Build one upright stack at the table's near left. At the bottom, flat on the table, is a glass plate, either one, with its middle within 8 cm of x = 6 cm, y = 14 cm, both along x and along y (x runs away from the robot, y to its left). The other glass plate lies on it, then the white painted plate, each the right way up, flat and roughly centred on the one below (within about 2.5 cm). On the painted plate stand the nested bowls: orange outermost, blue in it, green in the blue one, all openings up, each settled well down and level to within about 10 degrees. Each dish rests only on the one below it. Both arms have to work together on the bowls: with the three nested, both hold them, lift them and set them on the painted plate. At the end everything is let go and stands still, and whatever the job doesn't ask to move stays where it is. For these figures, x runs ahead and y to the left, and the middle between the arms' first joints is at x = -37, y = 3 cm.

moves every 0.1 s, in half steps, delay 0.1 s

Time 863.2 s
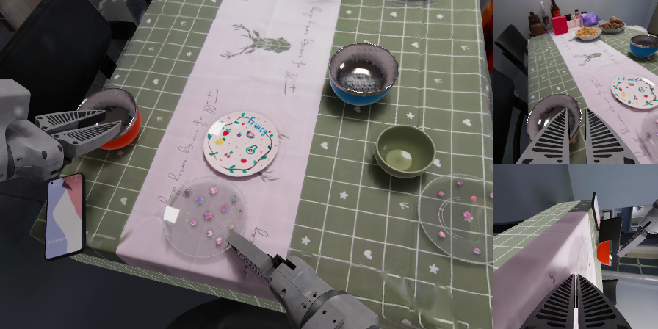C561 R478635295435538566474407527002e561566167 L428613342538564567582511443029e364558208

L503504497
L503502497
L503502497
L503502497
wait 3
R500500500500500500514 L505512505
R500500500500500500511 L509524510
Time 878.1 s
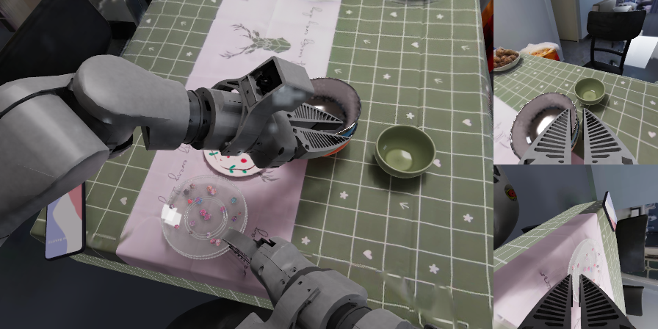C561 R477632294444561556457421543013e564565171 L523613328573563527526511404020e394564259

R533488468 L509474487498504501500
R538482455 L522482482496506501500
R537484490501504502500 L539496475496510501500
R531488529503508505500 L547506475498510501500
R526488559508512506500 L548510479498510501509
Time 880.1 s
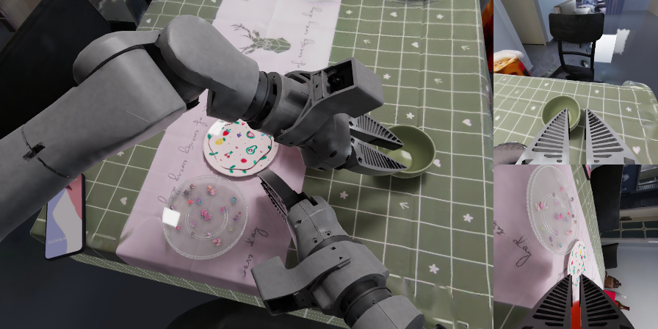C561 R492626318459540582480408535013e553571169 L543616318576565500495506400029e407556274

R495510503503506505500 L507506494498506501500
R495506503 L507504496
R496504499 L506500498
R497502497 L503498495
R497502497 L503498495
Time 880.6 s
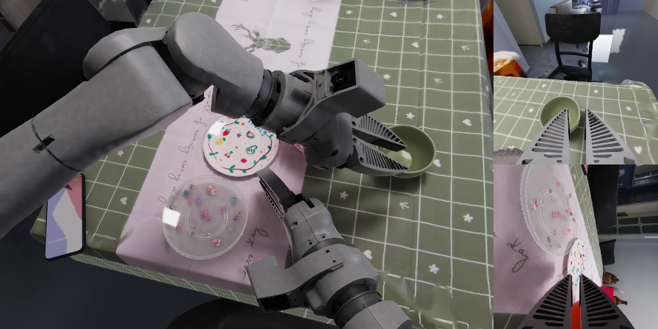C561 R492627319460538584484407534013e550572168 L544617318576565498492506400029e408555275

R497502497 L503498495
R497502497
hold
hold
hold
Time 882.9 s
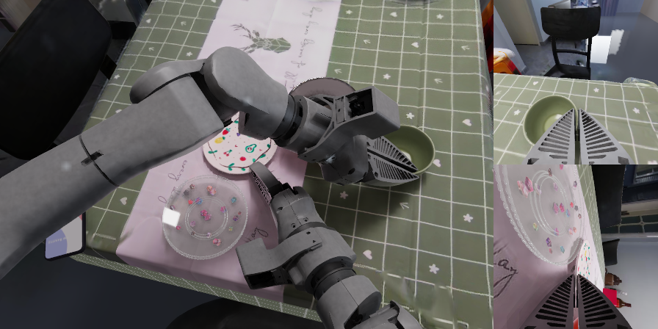C561 R488634327461537584484407534003e544576176 L551627316577564496491504400005e415556274

R498484501 L501486502
R499468498500498500497 L501470502
R503446495502494499497 L495458505501494502495
R504438491500490500497 L493452506501492502495
R496436478501486502497 L491450506501490502495
R491438467501484502497 L488448507499488502495
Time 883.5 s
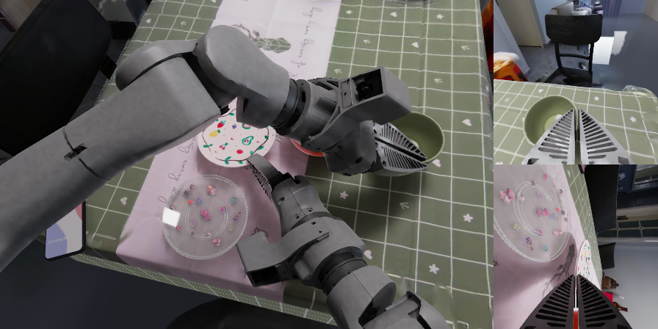C561 R487624326457538582482407533003e549574175 L552617316577564499494505400005e413556274

R485458450500484500497 L484446509498488501495
R481470439500482500497 L482448511500488500495
R479492431500482500497 L475452513501488502495
R479504431500482500497 L471454514499488502495
R478516433501482502497 L462460521498486501495
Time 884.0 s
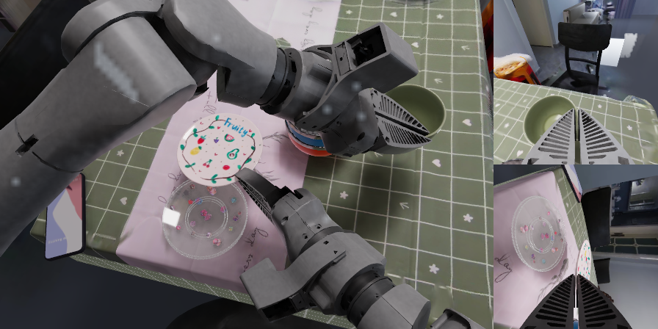C561 R483617313445538575477408530003e558569171 L548603319577564507504505400005e410556274

R479520437501480502497 L458466522498486501495
R485532444498476501497 L451478519499488502495
R486536448498472501497 L448484522499488502495
R496528470501472502497 L445496525498488501495
R500520485501474502497 L444506523498488501495
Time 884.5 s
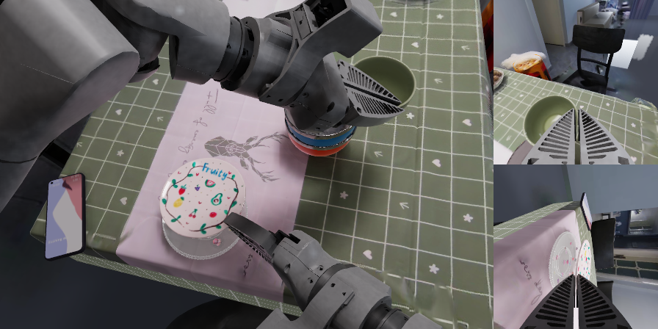C561 R478625298431538561471408526003e564565171 L537595326576564515515506401005e405557272

R503514497502484501497 L446520521498488501495
R502512501502490501497 L447526518498490501495
R498512501 L454534514498492501495
R499506502 L464540512498494501495
R495496503493500488514 L477546506
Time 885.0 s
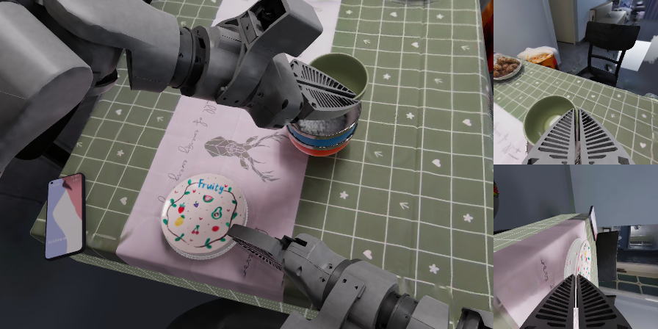C561 R479630296424538553469408522003e566566179 L525599332574564522524506403005e398559267

R491490505483500476511 L483548505
R496486507480500470509 L490546501
R502492506479500468500 L496544499
R515488500491500482500 L499538496
R523486492 L499532496
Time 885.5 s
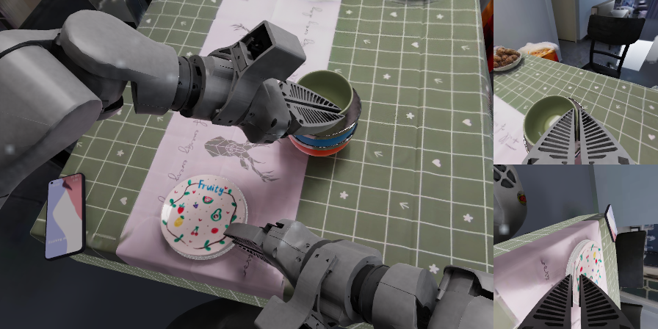C561 R478631296435562545449421535013e567565182 L522610333574564523525505403005e395561263

R539484477 L499524498
R544476463497502503500 L499520498
R550474485490508509500 L500512500500498500514
R553476506483514513500 L500508500500498500508
R561480527481518513500 L496492499498500501506
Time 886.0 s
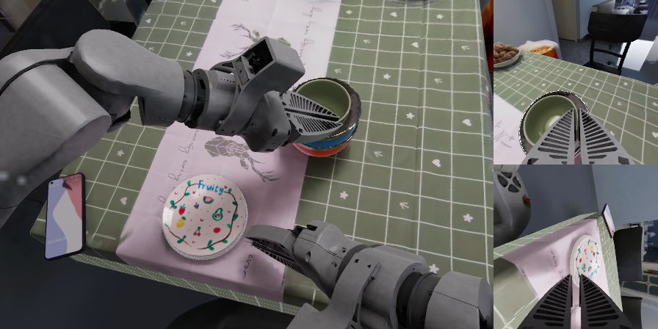C561 R489625293435562545453421541013e573560178 L522614333574564523526505404009e395562261

R563482535481518513500 L494478500
R563484541479520516500 L483466498
R563484543479520516500 L474460497
R564486545479520516500 L457474501498502501500
R562484545479522516500 L447490504498504499500
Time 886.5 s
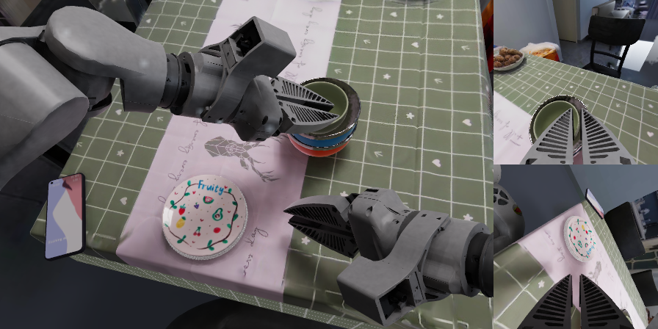C561 R504622301434562544473427562013e576558183 L518607334574564523526505403013e392561262

R561484550479522516540 L440506508498506499500
R562486552480522518540 L440516508498506499500
R562488552480524518540 L441524512498506499540
R559490548478524518540 L445528511497506497540
R557492549476524519540 L453528509497506497540
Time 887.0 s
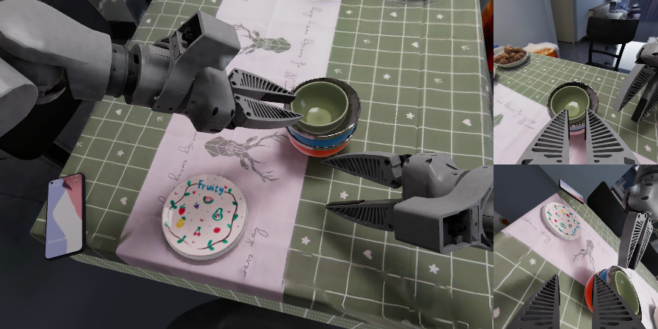C561 R518620311434560544496438579068e576558191 L505608337576562519521504402039e383557260

R555492551476524519540 L460528507497506497540
R545492546476524519528 L472526503497506497540
R538494542476526519514 L478526504497506497540
R530496535476526519500 L484524502497508497529
R527496530474526519500 L488520503497506497515
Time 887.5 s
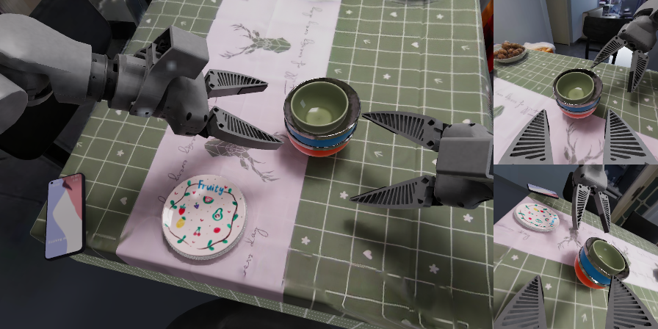C561 R530619322433559545525461589118e574560200 L496615340579560514516502401115e379555259

R522494527476524519500 L496518501497506497505
R519494526478524518500 L499516498497506497500
R514496523478522518500 L504514499497506497500
R512498520481520515500 L505512497497506497500
R509496516489514511500e508492508 L505508497
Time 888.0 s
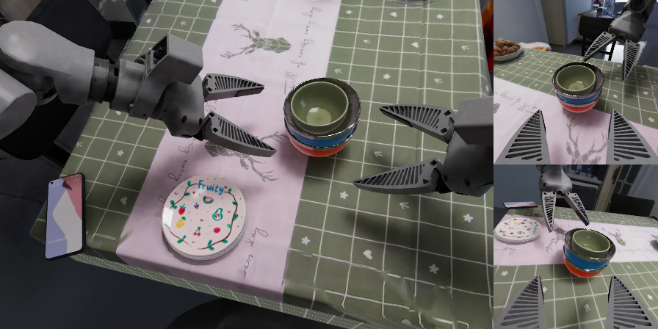C561 R534620326433559545544483588119e572560204 L495619341580559510512501401118e380555261

R506496513492512508500e510490506 L505506497497504497500
R512498515491512506500 L507508496
R507498517490512509500 L508508498
R504498514493508506500 L505504497499502498500e499490511
R498498509493508506500 L503502497e494488510
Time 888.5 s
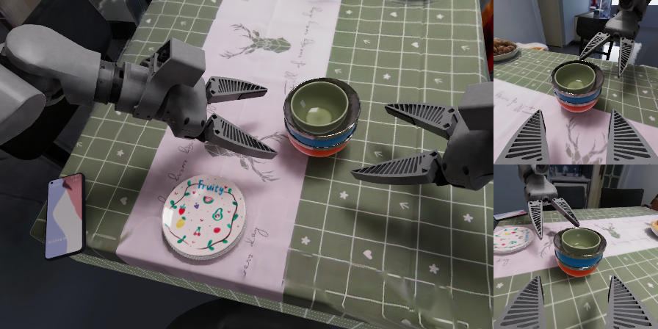C561 R535620329433558547553494584119e573559206 L497621340581557507509500400118e382554263

R496500507490510509500 L495500503
R498500509493506506500
R502496508
R501496504e508494498
hold
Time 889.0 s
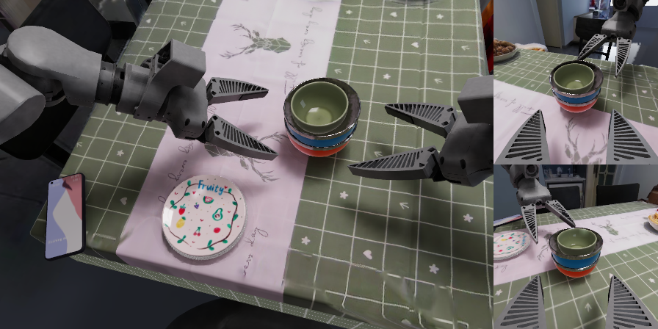C561 R534621330433558546557500582119e572560208 L497621340582557507509500400118e381553264

R503494505
R502494506
R501496504
hold
hold
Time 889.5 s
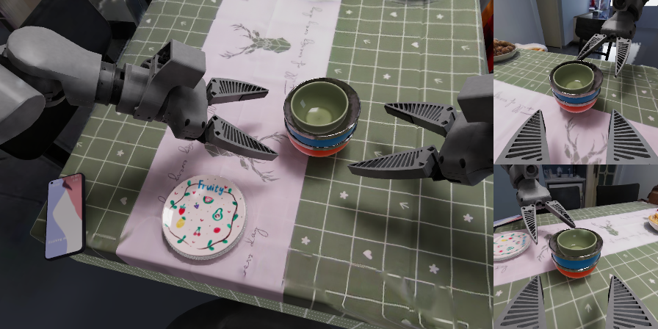C561 R534620330433558546557500582119e573559208 L497621340582557507509500400118e381553264

hold
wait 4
R491506506 L511504501
R485510512 L523508502
R474516519 L538512502
R469518525 L543516505
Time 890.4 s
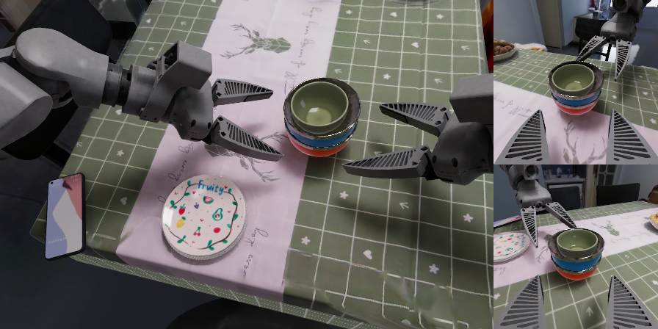C561 R532622331433558546557501582119e572560209 L500622340582557507509499400118e383554265

R469516525502502499500 L543516505
R473514524 L539512506500502500500
R477516516 L533510506
R481512513 L528506505
R487508512 L521504503
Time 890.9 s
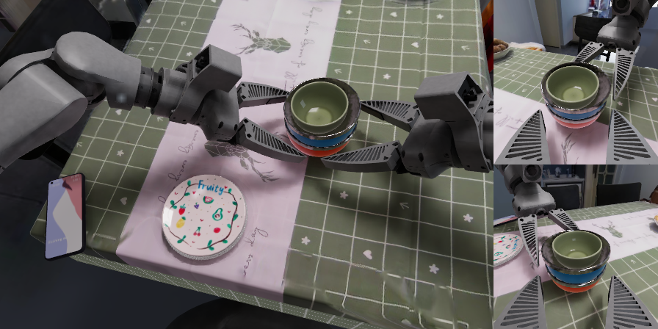C561 R525625336433557548558500582119e567562213 L509626341582557506508499400118e390555268

R490508509 L515504502
R495506505500500500495 L507504502502500501495
R501504502500500500495 L502502501502500501495
R501502502499500498492 L502500499501500502492
R500502500499500498492 L500504500500500500492
